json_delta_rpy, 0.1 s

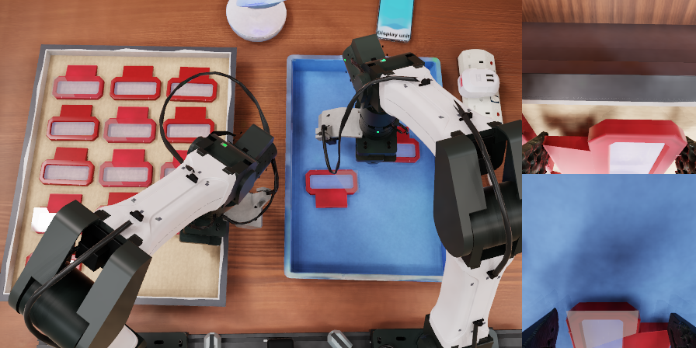R 363 -181 23, -1 -14 -99, 100 -6 0, 66. L 230 141 52, 2 35 -94, -100 5 0, 70. Camera 35 22 888, 30 0 -95, -1 -100 -1

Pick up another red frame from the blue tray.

{"right": {"position": {"x": -0.3, "y": 0.4, "z": 0.6}, "grip": 0.73}, "left": {"position": {"x": 0.1, "y": -0.4, "z": 0.2}, "grip": 0.60}}
